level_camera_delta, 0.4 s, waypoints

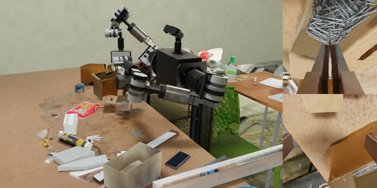R -142 593 2059, 1 100 0, -100 1 7, 73. L -118 690 1903, -16 89 43, -88 7 -47, 3. Camera 822, 0 34 94, 100 0 0

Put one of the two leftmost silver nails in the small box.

R500500500500500500501 L498557518501500500497
